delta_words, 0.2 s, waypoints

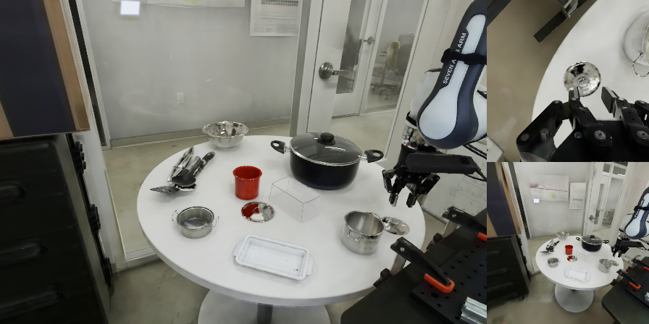R 430 435 638, 1 100 0, -100 1 8, 39. Camera 519, 1 45 89, 100 -2 0

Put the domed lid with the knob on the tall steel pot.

R right 2 down 25 away 4 ccw 3 open 1
